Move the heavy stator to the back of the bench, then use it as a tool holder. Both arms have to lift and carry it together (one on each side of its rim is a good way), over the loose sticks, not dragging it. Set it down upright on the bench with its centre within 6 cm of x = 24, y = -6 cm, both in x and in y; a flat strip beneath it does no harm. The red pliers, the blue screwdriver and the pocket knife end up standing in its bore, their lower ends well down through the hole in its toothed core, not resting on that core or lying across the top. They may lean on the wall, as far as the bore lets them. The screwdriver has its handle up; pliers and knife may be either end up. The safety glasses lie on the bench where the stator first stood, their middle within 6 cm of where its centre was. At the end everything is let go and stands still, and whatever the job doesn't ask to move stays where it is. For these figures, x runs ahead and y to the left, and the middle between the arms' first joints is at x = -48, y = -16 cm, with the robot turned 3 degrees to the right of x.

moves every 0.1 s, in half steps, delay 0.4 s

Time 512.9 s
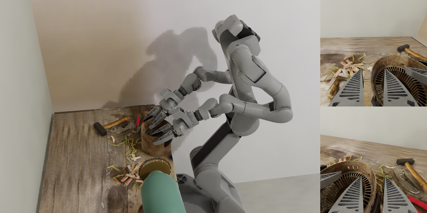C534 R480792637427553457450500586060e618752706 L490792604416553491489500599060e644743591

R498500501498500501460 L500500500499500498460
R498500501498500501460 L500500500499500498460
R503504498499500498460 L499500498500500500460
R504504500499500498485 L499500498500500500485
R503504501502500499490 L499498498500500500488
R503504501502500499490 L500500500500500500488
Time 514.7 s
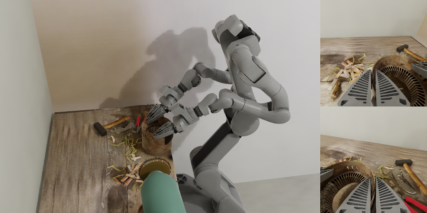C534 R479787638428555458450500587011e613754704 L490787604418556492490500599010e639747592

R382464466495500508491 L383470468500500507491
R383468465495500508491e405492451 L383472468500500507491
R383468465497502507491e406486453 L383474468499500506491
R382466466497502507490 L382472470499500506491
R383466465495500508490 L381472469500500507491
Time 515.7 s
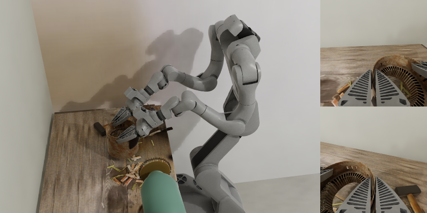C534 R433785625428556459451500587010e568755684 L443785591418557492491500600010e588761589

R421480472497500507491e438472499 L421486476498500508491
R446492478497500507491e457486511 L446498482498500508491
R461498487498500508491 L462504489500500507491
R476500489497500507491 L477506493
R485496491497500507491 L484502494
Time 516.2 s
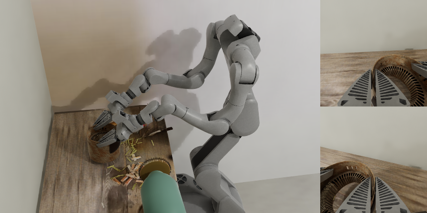C534 R410787619428556459451501587010e550747679 L420786585418557493491500600009e569757584

R487492491497500507491 L488496496
R493498493e495506518 L491500496
R496498493e491506520 L493500497
R496498498 L496498500
L497496499
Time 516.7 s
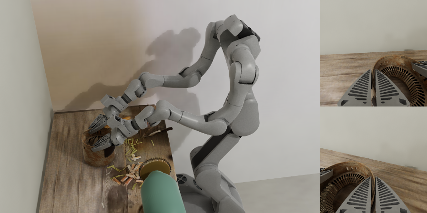C534 R405791617426554460452500588010e545745680 L415791583417555493491500600010e567755583

L497496499
L497496499
L497496499
L497496499
L497496499
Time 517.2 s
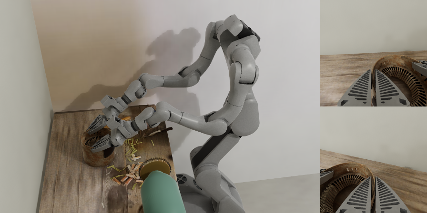C534 R404791617425553459452500588010e545746683 L414792583416554493491500600010e567756583

L497496499
L498496501
L498496501
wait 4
R501500497500498500531 L498498501500500500531
R501500497500498500531 L498498501500500500531
R500498496498500501524 L500500500500500500523
R500494493 L503504501
R501496494 L503504501
L503506501
L503506501
R502486499 L504492500
R499472498 L504480500
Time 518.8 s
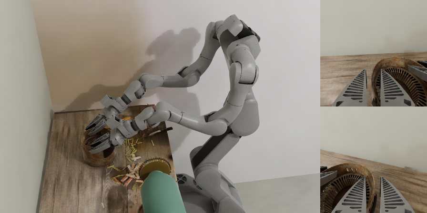C534 R404791617425552459452500588039e544746683 L413791583416553493491500600039e567756583

R501456502496498493506 L510446494
R500442504489498490506 L517418489
R499450510476496480500 L541400479500508504500
R504472507465494470500 L563398469500516507500
R505480516464494466500e441472526 L590420455498520508500
R512486519467492462500e435466532 L603438454498522508500
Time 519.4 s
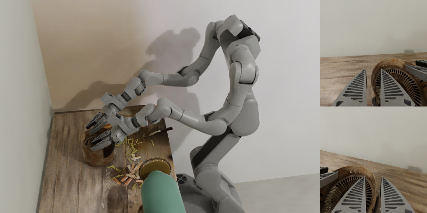C534 R405786616427553457451504587043e543745683 L415784583416554493491500600039e568755581

R516490537483494461500 L611464451498522508500
R526490541494494461500 L613478454498524508500
R529490534501494471508 L598492464498520508500
R525492536508496479508 L582502472499516506500
R524498530510498486509 L555506486499512503500e574474479
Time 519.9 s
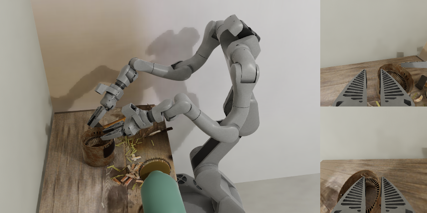C534 R408780618446556437453542578044e531739687 L434761574412547507507498600039e582753567

R518510548517500489506e467488571 L534504490498506501500e547478485
R519514559521498492509e470486569 L517502494
R515514561525498494507 L506500498
R519514564529498498513
R530514559535494499511
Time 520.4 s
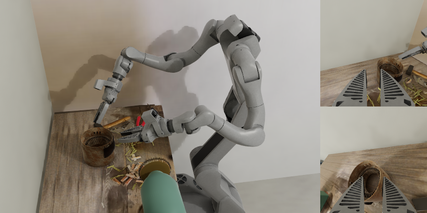C534 R417778622462567436459550576054e520731694 L453759567411542519521499598039e607748558

R537518569542488499517
R540518574545486500513
R536520579546484497516
R539522573543480494511
R524514568536482494507
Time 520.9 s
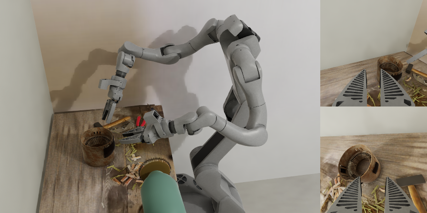C534 R427784633470583453456532584072e514727706 L454759567411542519521500598039e609747557

R516510559531482492500
R513506544522484491500
R507500533518486491500
R502504522514486491500
R499502513510488494500
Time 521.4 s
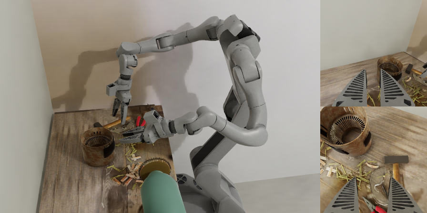C534 R441795649483597482442505581091e507715712 L455759567411542519521500598039e609747557

R497500507508492495500
R499504506507492496500
R497500502503494498500 Le505492492
R499498503 Le505492492
R498498504e496480498 L500504493
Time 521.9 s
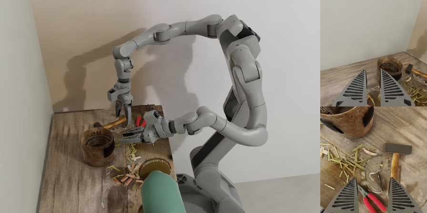C534 R446800657495600494433501574091e502701709 L455759567411542519521500598039e610746557

R499498506e496480498 L500504496
R490488492
R494492494
R495494496
hold
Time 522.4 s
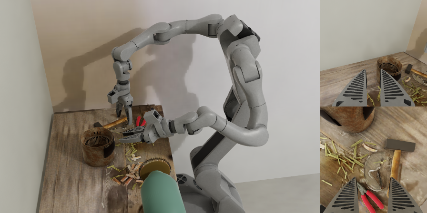C534 R447802658498600497431500572091e501698706 L455759567411541520522500598039e610746556

hold
hold
hold
hold
hold
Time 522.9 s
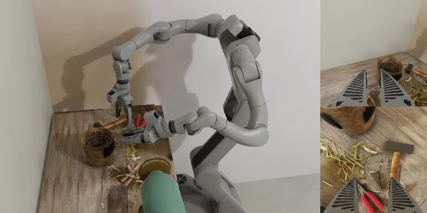C534 R446801658497600497430500572091e501697706 L455759566411542520521500598039e610746556

R498514501
R498526501
R498554504502502499500
R499576503e510528468
R503574501e511528469
R501558494
R502542499
